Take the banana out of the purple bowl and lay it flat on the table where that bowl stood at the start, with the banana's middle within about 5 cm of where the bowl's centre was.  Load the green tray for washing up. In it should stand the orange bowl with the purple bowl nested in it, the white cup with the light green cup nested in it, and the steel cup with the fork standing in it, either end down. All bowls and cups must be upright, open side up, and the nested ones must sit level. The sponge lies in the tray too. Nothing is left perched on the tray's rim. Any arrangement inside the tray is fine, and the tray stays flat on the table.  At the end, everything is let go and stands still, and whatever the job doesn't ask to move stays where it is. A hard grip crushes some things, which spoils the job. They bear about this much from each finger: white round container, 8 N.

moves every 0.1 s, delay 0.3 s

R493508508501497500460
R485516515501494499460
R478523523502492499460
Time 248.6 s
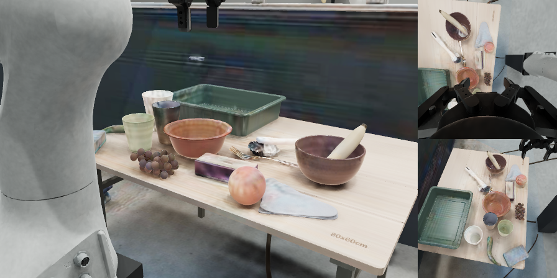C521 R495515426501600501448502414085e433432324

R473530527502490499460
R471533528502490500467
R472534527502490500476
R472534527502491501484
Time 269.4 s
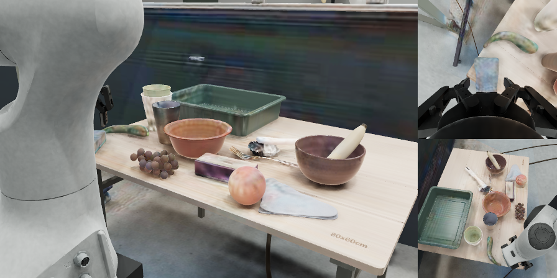C521 R420579480500600500600500498085e452437401

hold
hold
R501508499
R501515499
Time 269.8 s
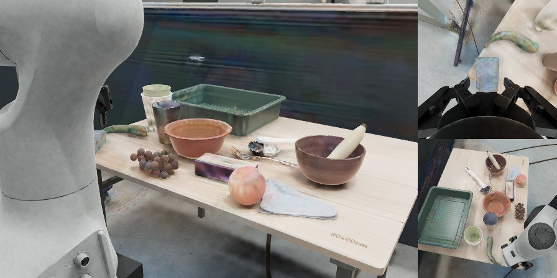C521 R420579480499600500600501498085e452437400

R501519500500501499500
R501522502
R500522503
R499521504
R499519505
R499515506
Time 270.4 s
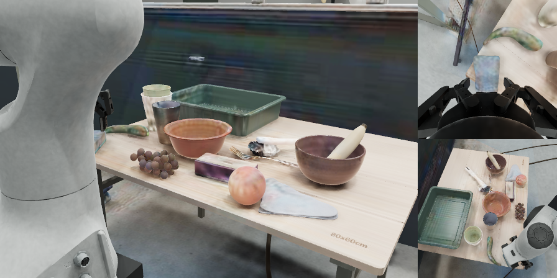C521 R420582478499600499600501498085e453438402

R499514507
R499514507
R499515508
R499513508
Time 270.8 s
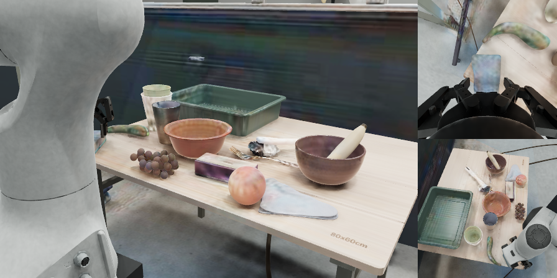C521 R421585478499600499600501498085e453440404

R499511508
R499509508
R499507509
R498506508
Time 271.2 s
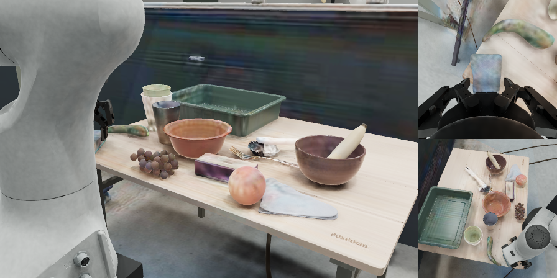C521 R421587477499600499600501498085e453441406

R498505506
R499503503
hold
hold
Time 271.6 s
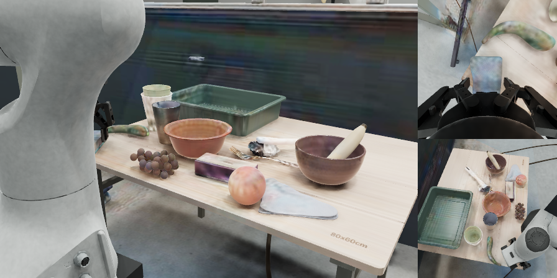C521 R420589479500600500600500497085e452442407

R501498499
R501498499
R501498499
R501498499
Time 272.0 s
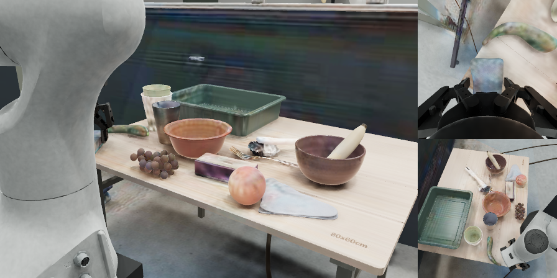C521 R420590480500600500600500497085e452443408

R501498499
R501498499
R501498499
R501498499
R501498499500500500460
R501498499500500500460
R501498499500500500460
R501499498500500500460
R501499498500500500460
R500501497500500500460
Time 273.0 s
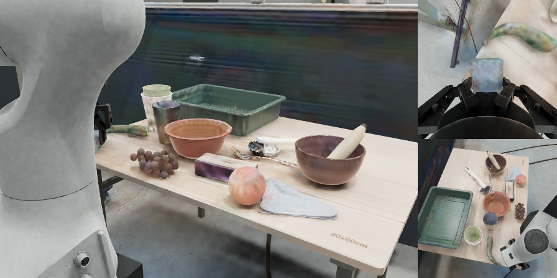C521 R420590480500600500600500497069e452443408

R500501497500500500460
R500501497500500500460
R500500498
hold
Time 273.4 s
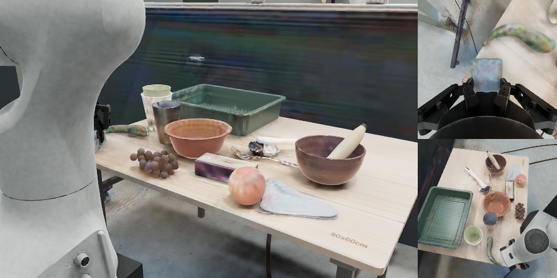C521 R420589480500600500600500497059e452443408

hold
hold
R500490501
R501480501
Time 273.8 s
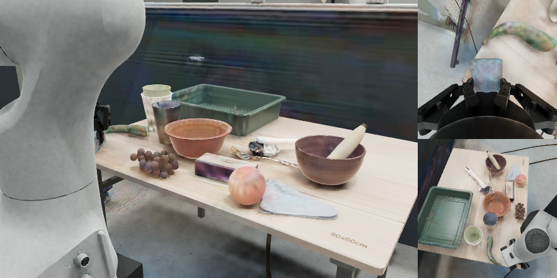C521 R420589479500600500600500497059e452443408

R503472503500501501490
R505466504
R512455509498504502490
R518445515497505502490
R524438521497507503490
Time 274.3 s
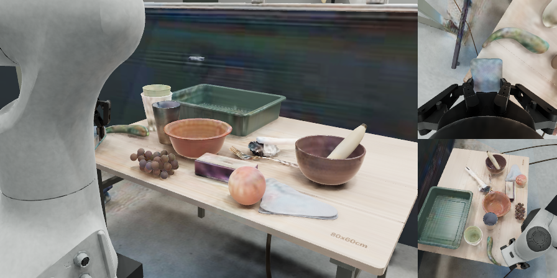C521 R420586481500600502600500496059e452441406

R526434526498507503490
R526440530498507504490
R525447531498507505490
R522459530497506505490
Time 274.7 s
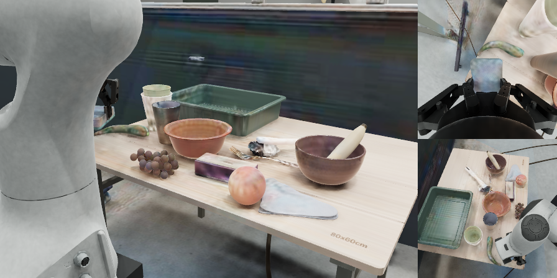C521 R427571486499600502599501489059e454435397

R520469529497505506490
R518477530497504506490
R519482531497504506490
R519487533497504506490
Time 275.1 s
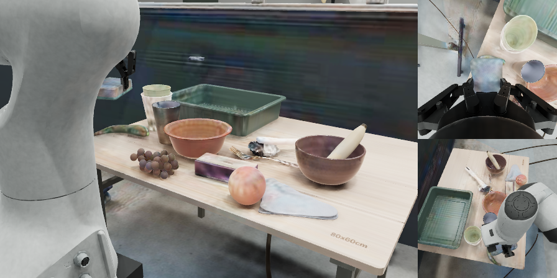C521 R437555495498600504598503480059e455432392

R520492536497504506490
R520495537497503507490
R521496539497503507490
R521496539497503507490
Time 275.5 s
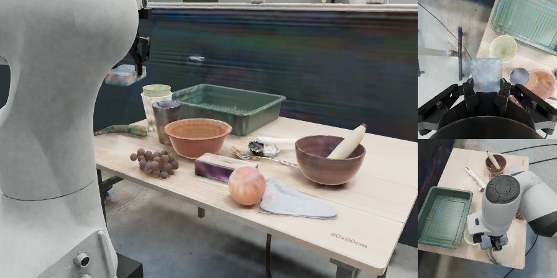C521 R445548502497600505596505473059e457433393

R522496540497503507490
R521496540498503507490
R521495540498503507490
R521496540498503507490
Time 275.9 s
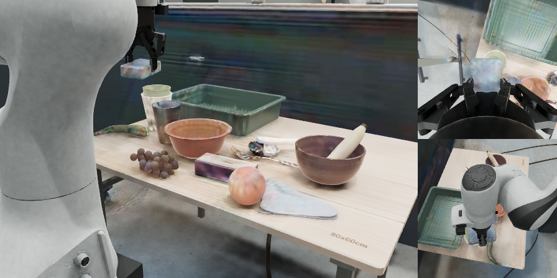C521 R454546512495600506594507468059e461437398

R522497541498503507490
R522501541498504507490
R522505541498504507490
R521512541498504507490
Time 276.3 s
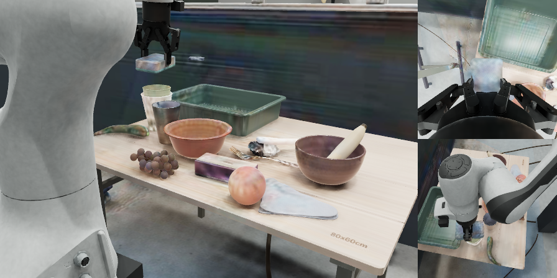C521 R463544521493600507592509462059e465441404

R520517540499505508490
R518524538499505508490
R517529536499506507490
R514534533499506507490
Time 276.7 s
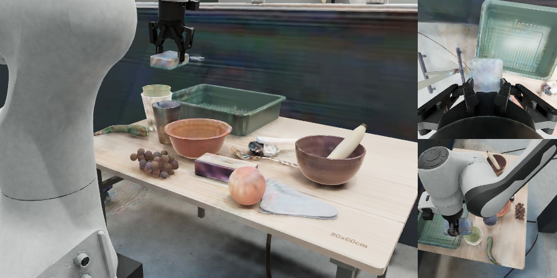C521 R471543529492599508590511458059e468447410

R512537532499506507490
R510539530499506507490
R509540529500506506490
R503530524500504505490
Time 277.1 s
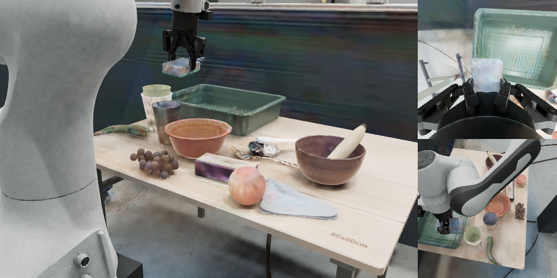C521 R479551538489599510587514452059e472457417

R502528523500504505490
R501525523501504505490
R501524522501504504490
R499520519501503504490
